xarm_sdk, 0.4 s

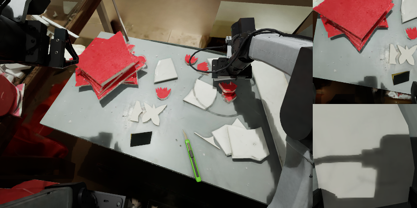R 506 -166 21, 35 2 -94, 7 -100 0, 86. L 273 274 317, 46 0 -89, 1 -100 0, 98. Camera 54 0 566, 47 13 -87, 15 -99 -7
right.set_servo_cartesian([506.4, -165.6, 21.0, 179.8, -20.6, 4.0])
right.set_gripper_position(746)
left.set_servo_cartesian([273.1, 274.1, 316.8, 179.8, -27.4, 0.9])
left.set_gripper_position(850)

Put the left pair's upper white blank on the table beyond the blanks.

right.set_servo_cartesian([507.0, -165.4, 21.1, 179.9, -20.8, 3.9])
right.set_gripper_position(850)
left.set_servo_cartesian([273.0, 274.1, 316.9, 179.8, -27.4, 0.9])
